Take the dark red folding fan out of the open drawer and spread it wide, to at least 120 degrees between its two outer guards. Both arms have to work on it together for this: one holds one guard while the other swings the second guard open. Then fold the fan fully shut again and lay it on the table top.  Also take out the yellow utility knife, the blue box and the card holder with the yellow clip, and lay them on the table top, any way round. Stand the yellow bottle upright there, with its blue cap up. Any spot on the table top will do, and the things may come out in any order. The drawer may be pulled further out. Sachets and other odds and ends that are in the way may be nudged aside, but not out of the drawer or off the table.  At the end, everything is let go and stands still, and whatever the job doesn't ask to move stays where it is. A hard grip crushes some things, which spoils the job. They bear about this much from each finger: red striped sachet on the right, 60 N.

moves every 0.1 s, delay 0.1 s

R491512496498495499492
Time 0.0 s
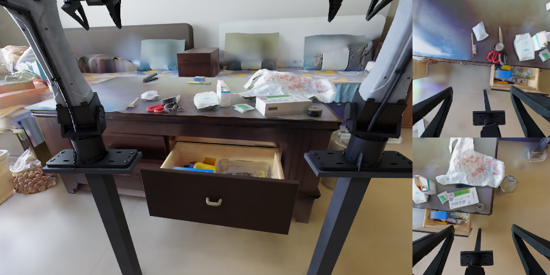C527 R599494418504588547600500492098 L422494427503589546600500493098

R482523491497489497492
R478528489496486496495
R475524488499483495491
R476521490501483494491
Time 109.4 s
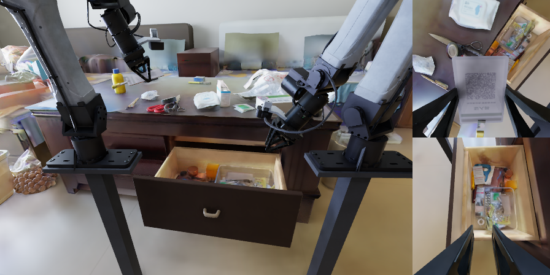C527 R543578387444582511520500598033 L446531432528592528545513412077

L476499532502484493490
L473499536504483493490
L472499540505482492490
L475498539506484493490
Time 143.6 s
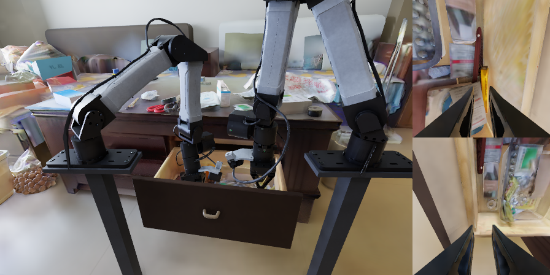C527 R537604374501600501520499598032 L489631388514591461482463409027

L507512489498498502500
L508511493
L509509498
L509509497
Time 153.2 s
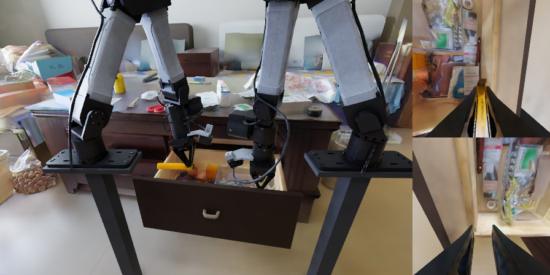C527 R537604374500600501520499598032 L481593395521594472483475405016

L481472500505501505490
L481472502504497506490
L478472501502492507490
L477465502502488508490
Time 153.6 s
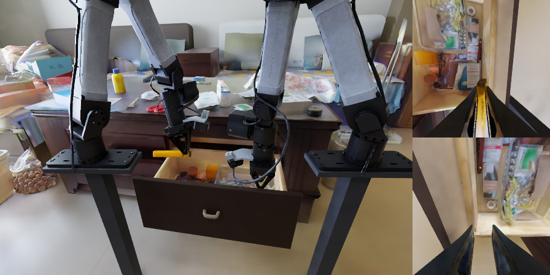C527 R537604374500600501520499598032 L479584396522595476485479403016

L480472502502489507490
L479473503501488507490
L476473506500486508490
L475466511501484507490
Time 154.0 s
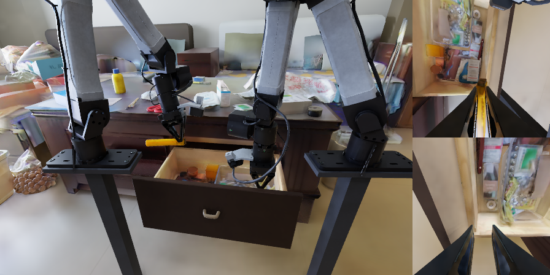C527 R537604374500600501520499598032 L475573397523595479497479402016

L482471512502488506490
L481471513503488506490
L477472513502487507490
L472467516502485507490
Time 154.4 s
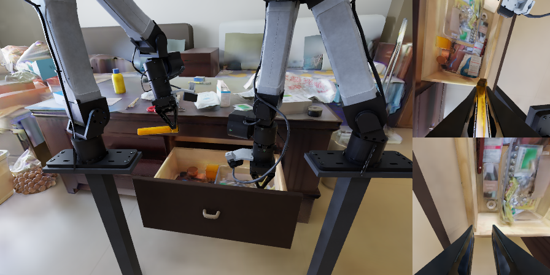C527 R537604374500600501520499598032 L470563401524596483509480402016

L478473515503488506490
L477474515503488506490
L473476515502487506490
L469471520502485506490
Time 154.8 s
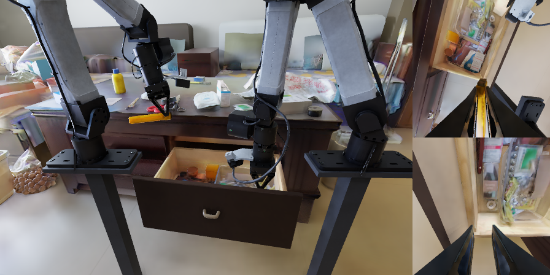C527 R537604374500600501520499598032 L464554405524596487522482404016

L475476518503488506490
R490500505498500502500 L476478521503489506490
R480500511497501503500 L475481523502488506490
R471499515495501505500 L471478531503485506490
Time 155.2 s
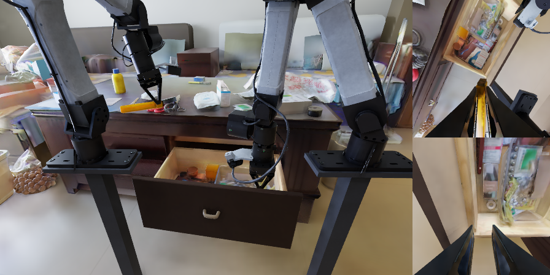C527 R535604376499600501520499598032 L458546412525597493535484408016

R478499510495500504500 L477485526503489506490
R482500506493500503495 L479492528501489506490
R483502503492499502495 L478497531499488506490
R477502506491500503500 L475496541499485506490
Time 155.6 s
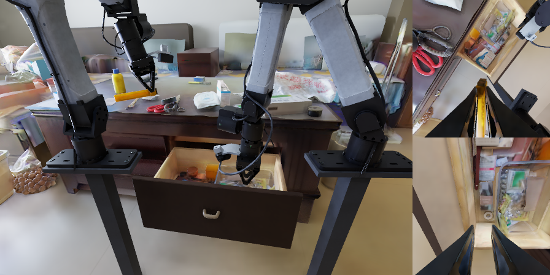C527 R526604381493600499522503598028 L452540420525597499546487412016

R481501504493500503500 L480497534501488506490
R481501503492500503500 L483499535501488506490
R481503502491500503500 L484502537500487506490
R475504504491500504500 L481503547501484506490
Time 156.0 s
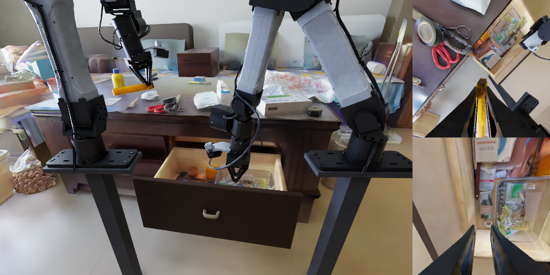C527 R518605384489599495522508597028 L448537430524597503556489418016

R481502503492500504500 L483505539501487506490
R480502501492500504494 L484507538501486506490
R479503501492500504494 L486507543502486506490
R473505503491500504500 L484508551502484506490
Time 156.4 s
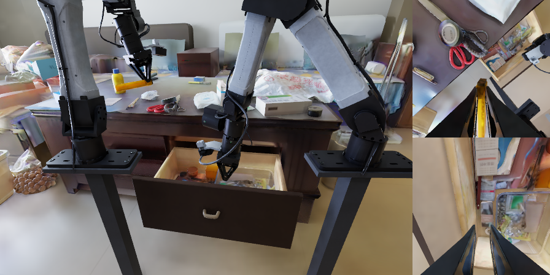C527 R510606387484598491523513597023 L445536441522597506565490425016

R478503502492500504500 L485510542502486506490
R478503500492501504500 L485512541502485506490
R478505499491501504500 L485512544502484506490
R473507501491502505500 L485512555504483506490
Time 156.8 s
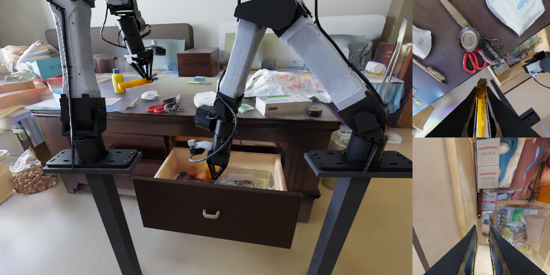C527 R502608390479597487521518596023 L443537452520598509574492434016

R479506499492502504500 L485513545503486506490
R479506498492502504500 L485517542502486506490
R477509497491502504500 L485519545502486505490
R471512498491502505500 L485520553503485505490
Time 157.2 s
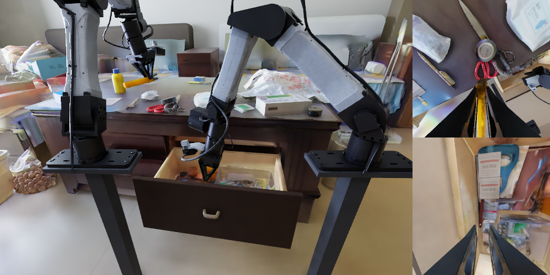C527 R494611392474595483521522595023 L441538464517598514582494442016

R478509496492502504500 L486521541502488505490
R478511494492502503500 L488531533500491506490
R476515494493502503500 L490538529500494505490
R471519494493501503500 L491544534501496505490
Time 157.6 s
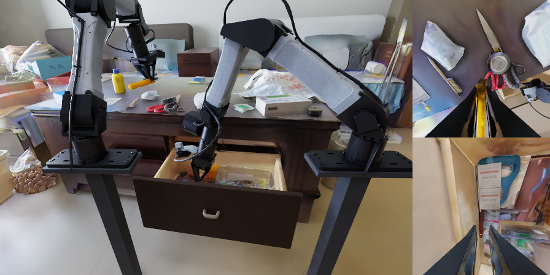C527 R487615394470593481523527594023 L439544473516598514586493449016

R473522490494500502500 L492547529502496505490
R476521486494500501500 L492542527504497505490
R480518486495500500500 L492535524506497505490
R484516487495500500500 L492533520505497505490
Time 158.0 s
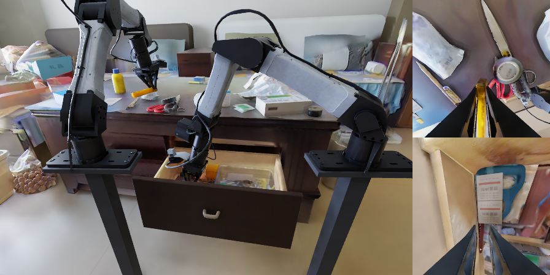C527 R479623394469593479523528593023 L439552477516598512586493449016

R488511488496500500500 L492534517504497505490
R493507490496500500500 L492533516503497505490
R496503490496500500500 L492532515503497505490
R496501491496500500500 L492531514502497505490
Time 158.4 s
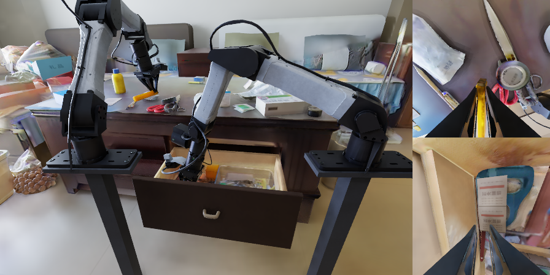C527 R477625393469593479523529593023 L439556478516598514586493450016

R496500491496499500500 L492531512502497505490
R497501491496499500500 L492531512502497505490
R498501491496499500500 L492531511502497505490
R499502491497499500500 L492528512502497505490
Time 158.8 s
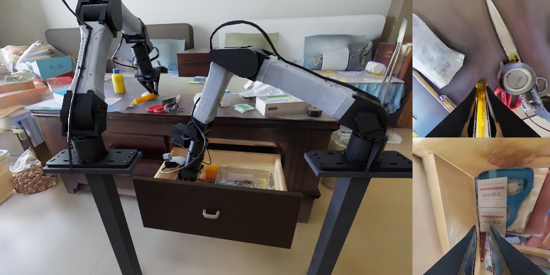C527 R476625393468592478523530593023 L439559478516598514586493450016

R500501493 L492526512502497505490
R499500496 L492523511502497505490
L492522511502497505490
L492522510502497505490
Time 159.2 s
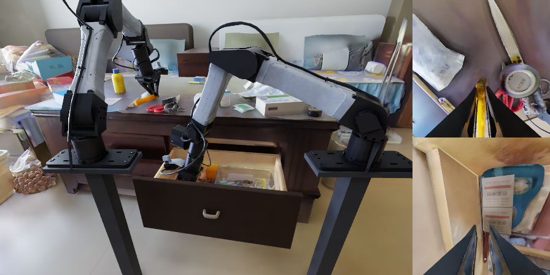C527 R476626391469592476522532592023 L439560479516598514586494450016

L492522510502497505490
L493520508501498504490
L495512507502499503490
L497503506
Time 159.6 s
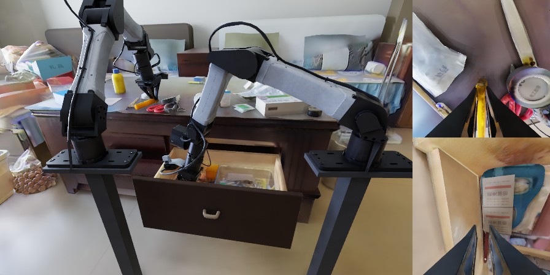C527 R476626390469592476522532592023 L438566479512598514587496451016

L499499505
L500499503
L500499502
hold
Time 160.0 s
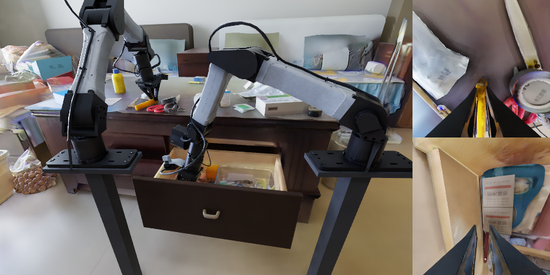C527 R476626390469592476522532592023 L438566481512598515587497451016

hold
hold
hold
hold
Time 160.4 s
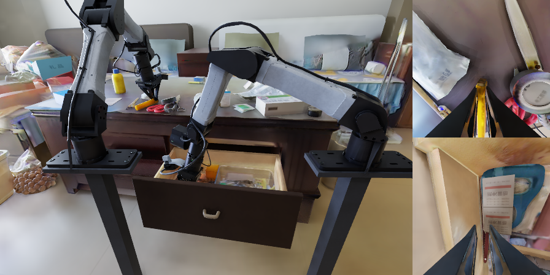C527 R476626390469592476522532592023 L438566481512598516587498451016

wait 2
L500501499
L500503499
L500503499
L500503499
L500503499499500500516
L500503499499500500516
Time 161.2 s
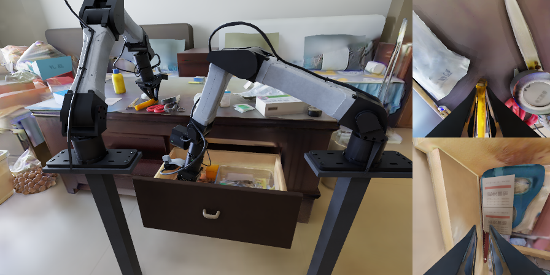C527 R476626390469592476522532592023 L438566481512598516587498451017

L500503499499500500514
hold
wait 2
R508502500497499494500 L501492498
R517503500495497489500 L500484498
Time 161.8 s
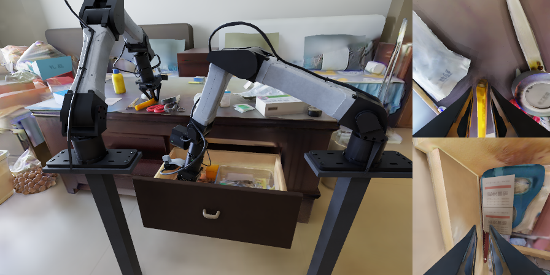C527 R476626390469592475522532592023 L437567481511598517587498452031

R524505500493495484507 L498471497
R531508497491493481507 L497459494
R536510496491493480509 L493451487
R539510495491494480505 L490446482
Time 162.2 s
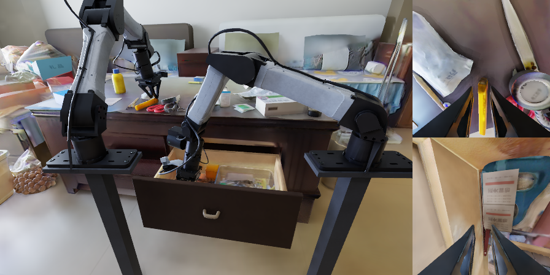C527 R479627390483593468522536591032 L436562481511598515588497452031

R538508495492495481500 L489442480
R530505496494496486500 L492445486
R526503497495496488500 L493446487504502500500
R523503498496496489500 L494452487504502500500
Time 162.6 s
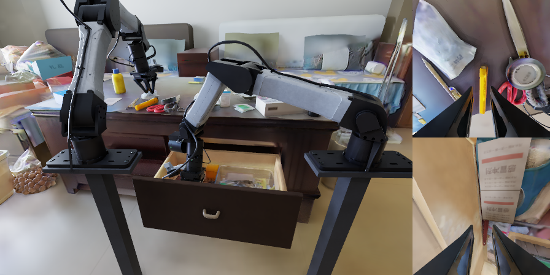C527 R485629389493593463523538590033 L434555478511598514588497453031

R521503499496496490500 L494456485503502500500
R521503499496497490500 L494458485503502500500
R521503499497497490500 L495461486503502500500
R519503499497498491500 L496464486502502500500
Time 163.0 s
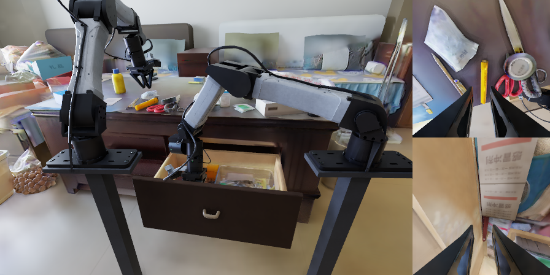C527 R486629389498592461523539589033 L432549476510598515588498453031

R518502499497498492500 L496466486
R518502499497498492500 L497467486
R518502500497497492500 L497466487503502500500
R517501500497498493500 L497465488504502500500
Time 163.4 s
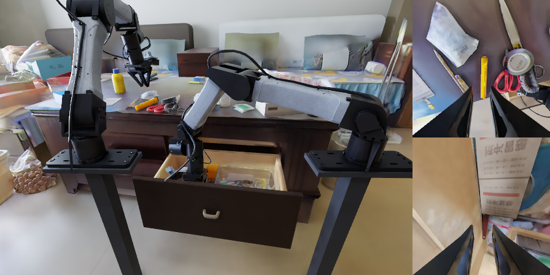C527 R488630389501591459524539589033 L431548474510599513588497453031

R516501500498498494500 L498467489504502499500
R516500500498498494500 L499471489503502499500
R514500500498498494500 L500476489
R514500500498499495500 L501478489
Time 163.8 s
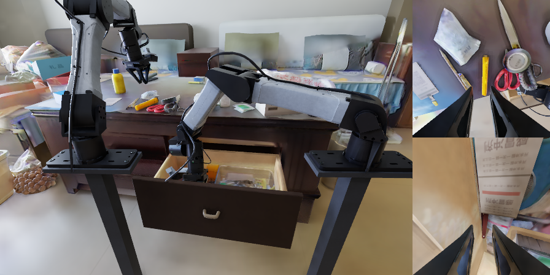C527 R489630389503591459523539589033 L430545474510598516588498453031

R512500500499499495500 L502478489
R509500500499499497500 L502478490
R506500498 L502480491
R503500498 L502485494
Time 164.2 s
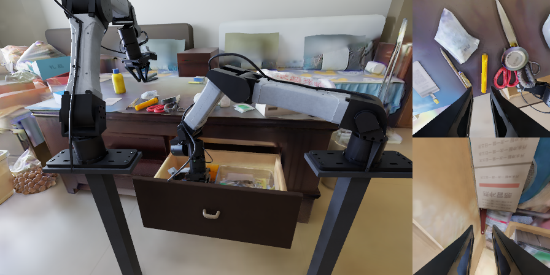C527 R491630389507590458524539589033 L430541472510598516588499452031

R501501499 L502493497
L502501499
L502504500
L501504501
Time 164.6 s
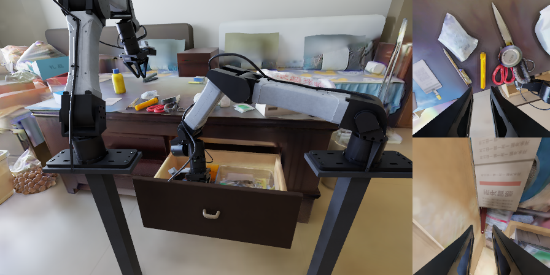C527 R491630389507590458524540589033 L430539471511598517588499452031

L501503501
L500503501
L500503501
L500503501
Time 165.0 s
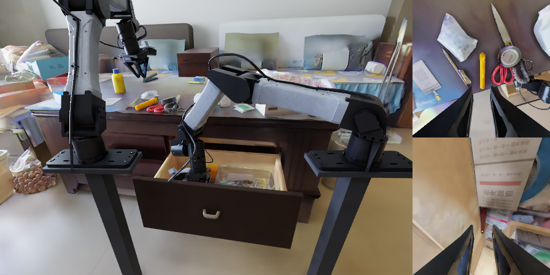C527 R492630389507590458524540589033 L430539471511598517588498452031

L500503502
L500503502
L500503502
R500509496501501499500 L500502502
R501519492503501499500 L500502502
R500518493503501499500 L500502502
R499520494504502500500 L500502502
R494519493504501501500 L500502502
R492514494504501502500 L500502501
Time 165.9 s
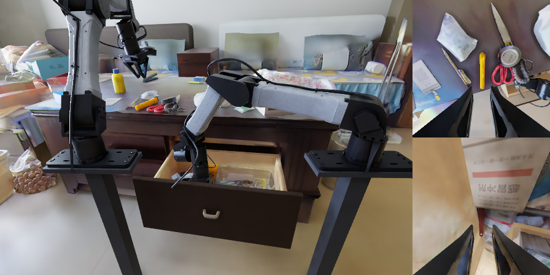C527 R494636387509590458526539588033 L430539471511598517588498452031

R492514494504500502500 L500502501
R492512495503501502500 L500502501
R492509497503501502500 L500502500
R493510496503501502500 L500502500
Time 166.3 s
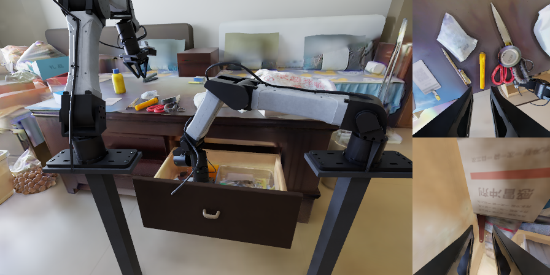C527 R494639385509591459526538589033 L430539471511598517588498452031

R494510496 L500502500
R494510495
R496511494
R496511494
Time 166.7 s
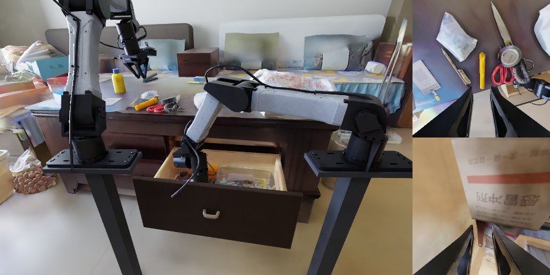C527 R494641385508591460526537589033 L430539471511598516588498452031

R496511494
R496508495
R495506496
R495506496
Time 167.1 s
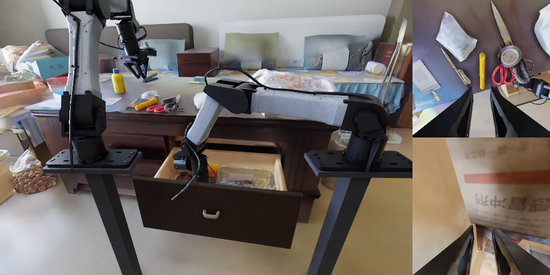C527 R494643384508591460526537589033 L430539471511598516588498452031

R495506496
R495506496
R495506496
R496506496
R496505497
R497505499
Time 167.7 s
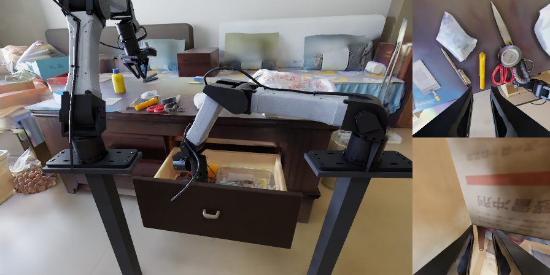C527 R494643384509591461527536589033 L430539471511598516588498452031

R497505499
R497505499
R497504499
R497504499
R497504499
R497504499
R497504499
R497504500
R497504500
R497505499500499502490
R497505499500499502490
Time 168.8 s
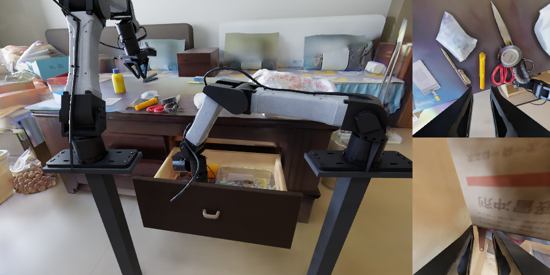C527 R494643384509592461527536589030 L430539471511598516588498452031

R497505499500499502494
R498503499
R498503499
R498503499
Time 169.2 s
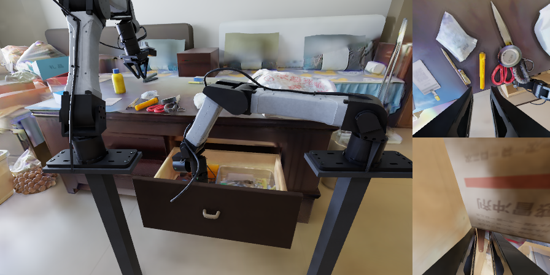C527 R494643384509592461527536589024 L430539471511598516588498452031

R498503499500499502476
R498503499500499502476
R499503501501499501485
R499504502501499501485
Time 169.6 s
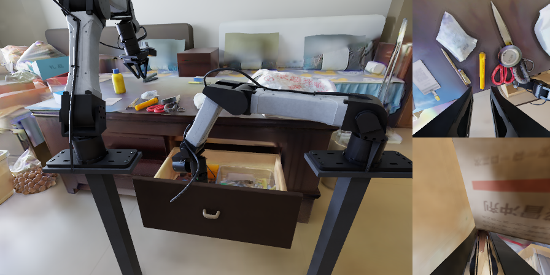C527 R493643383508591460527537589016 L430539471511598516588498452031

R499504502501499501485
R499503502
R499503502
R499503502
R499503502
R499503502
R499503502
R499503502
R499503502
R499503502
R499503502
R499503502
R499503502
R499503502
R500498502
R500493502
R503489501
R507485501
R510483501
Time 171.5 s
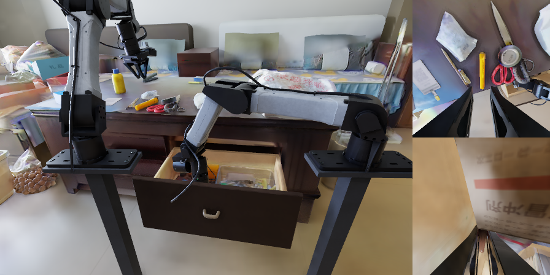C527 R495643382508591460527537589016 L430539471511598516588498452031

R510481502
R516477502
R521474501
R526469499
